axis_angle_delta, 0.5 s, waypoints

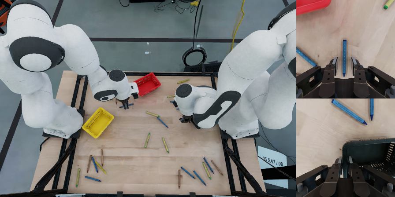R 16 -237 58, -7 -30 -95, 52 -82 22, 11. L 125 152 30, 0 0 -100, -96 -29 0, 28. Camera -312 4 1016, 44 1 -90, 1 -100 -1

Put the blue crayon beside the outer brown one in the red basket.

right position: -0.6 3.8 1.8; rotation: -0.77 -0.23 0.59 0.1; gripper: 0.0
left position: 0.2 -0.6 -0.6; rotation: -0.22 0.33 -0.92 1.0; gripper: 2.8
